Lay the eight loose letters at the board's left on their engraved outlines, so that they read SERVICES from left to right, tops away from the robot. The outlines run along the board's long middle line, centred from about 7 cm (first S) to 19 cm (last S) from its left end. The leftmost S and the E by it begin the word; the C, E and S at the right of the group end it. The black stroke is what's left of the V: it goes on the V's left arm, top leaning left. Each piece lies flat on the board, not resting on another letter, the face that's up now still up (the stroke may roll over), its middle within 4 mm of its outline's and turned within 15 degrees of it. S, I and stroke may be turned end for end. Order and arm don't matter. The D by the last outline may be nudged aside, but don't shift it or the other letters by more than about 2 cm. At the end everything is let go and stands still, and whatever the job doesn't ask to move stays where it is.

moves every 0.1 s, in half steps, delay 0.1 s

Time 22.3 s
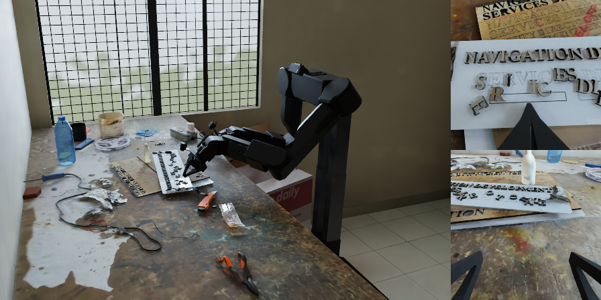C520 R466688746413537468465499594100e572698797 L452692678433573486478499598000e546658644

L487484506
L489484507
L491484507
L491484507
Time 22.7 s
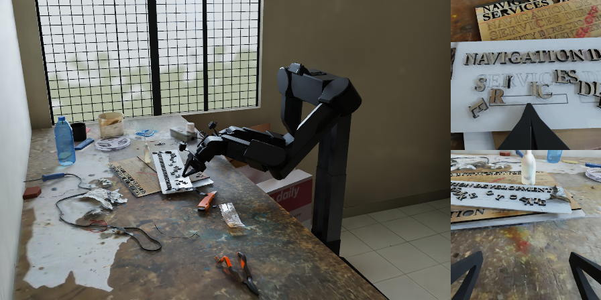C520 R466688746413537468465499594100e572698797 L451692677433573486478499598000e545658644

L493486508
L496492505
hold
hold
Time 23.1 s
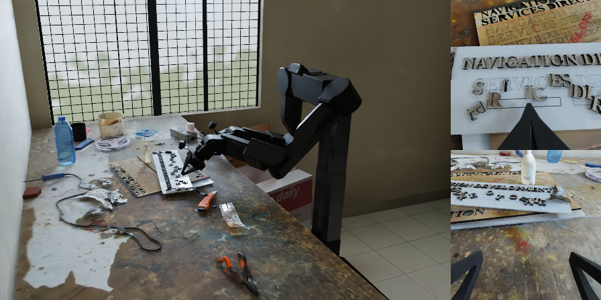C520 R466688746413537468465499594100e572698797 L451690678433573486478498598000e545658644

hold
L496500499
L494502500
L492504499
L492504499
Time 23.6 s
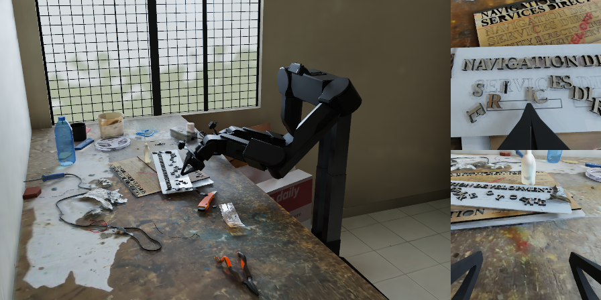C520 R466688746413537468465499594100e572698797 L450690678432572486478498598000e544658645

L492506499
L493504497
L492506499
L492504499
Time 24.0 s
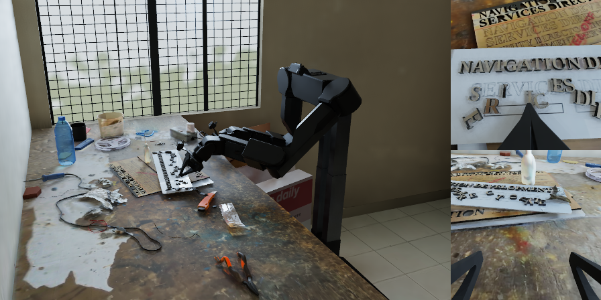C520 R466688746413537468465499594100e572698797 L448691678432572486479498598000e544658645

L492502499
L492500499
L490502498
L492502499
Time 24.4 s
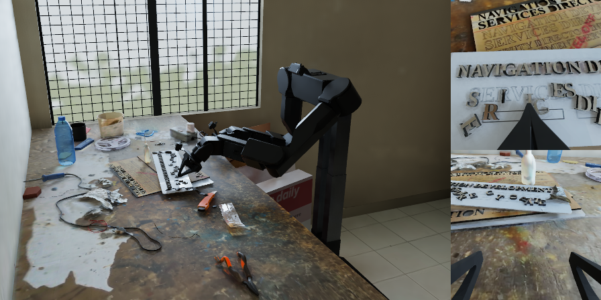C520 R466688746413537468465499594100e572698797 L447691678432572486479498598000e543657646

L493502497
L493502497
L493504497
L492504499
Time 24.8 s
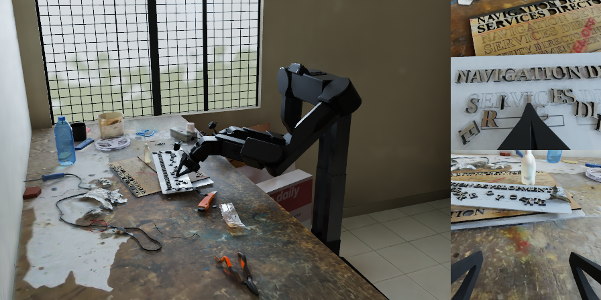C520 R466688746413537468465499594100e572698797 L445691677432572486479498598000e542656647

L496504499
L501504498
L503504499
L502506501
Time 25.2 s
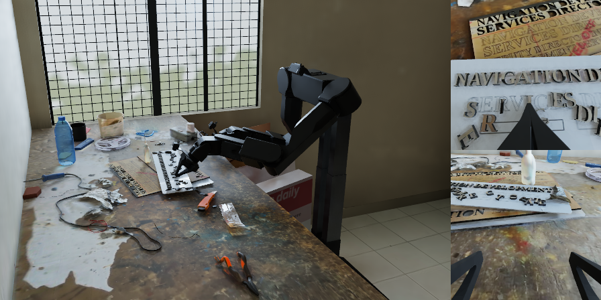C520 R466688746413537468465499594100e572698797 L444691677432572486479498598000e542656647

L503506499
L503506499
L503504499
L501504498
L498498499
L494492498499500502500
L493486497
L491480496499500504500
L489476496
L491478496
L496472500499492502500
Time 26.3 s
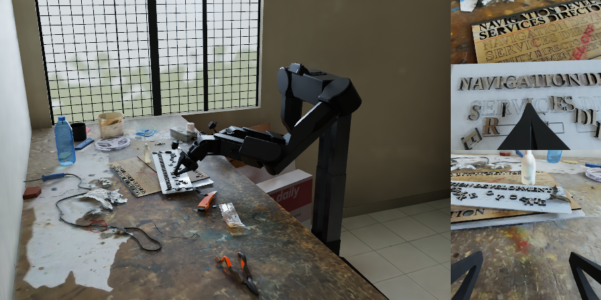C520 R466688746413537468465499594100e572698797 L443689677431571486478499598000e541655648

L501466503499486502500
L502472518499482502500
L504478523500478500500
L504492529500484500500
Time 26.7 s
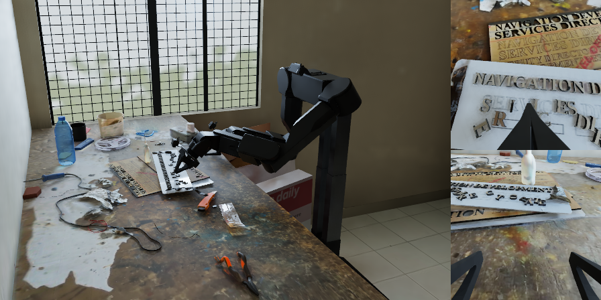C520 R466688746413537468465499594100e572698797 L444686676435573477465497593000e539654650

L501502520498488499500
L503508503496490499500
L500510500
L500510504
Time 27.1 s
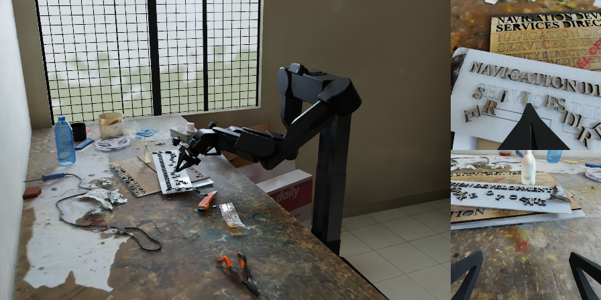C520 R466688746413537468465499594100e572698797 L445687679438573472456497590000e536653656

L500508506
L501510509
L501514509
L504512508e497498501
